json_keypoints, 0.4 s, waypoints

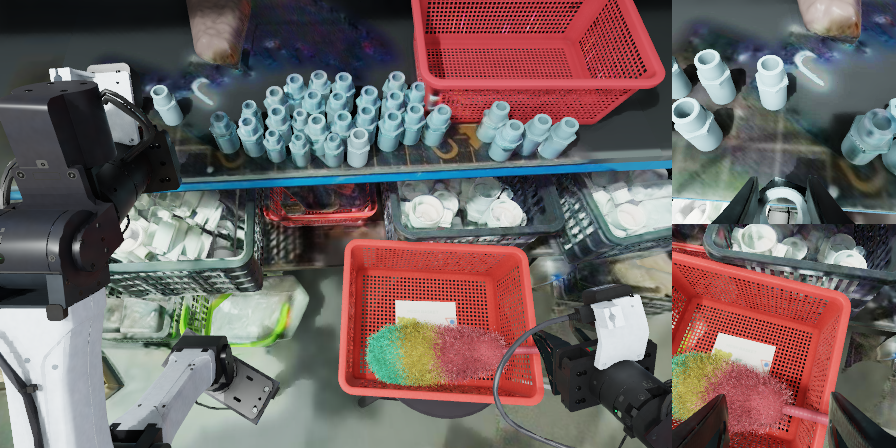R 263 -197 268, 52 46 -71, 67 -74 1, 50. L 204 361 385, 66 49 -57, 59 -81 -1, 24. Camera 46 10 800, 37 20 -91, 47 -88 0
{"right": {"points": [199.7, -253.2, 353.9, 239.1, -171.4, 268.0, 285.9, -223.5, 268.5]}, "left": {"points": [125.1, 302.7, 454.0, 217.2, 343.5, 385.2, 191.2, 379.1, 385.6]}}

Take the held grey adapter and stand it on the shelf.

{"right": {"points": [201.2, -253.7, 353.2, 240.5, -171.5, 267.4, 287.0, -224.8, 266.8]}, "left": {"points": [197.0, 349.7, 456.9, 257.4, 407.7, 370.3, 242.0, 420.5, 370.5]}}
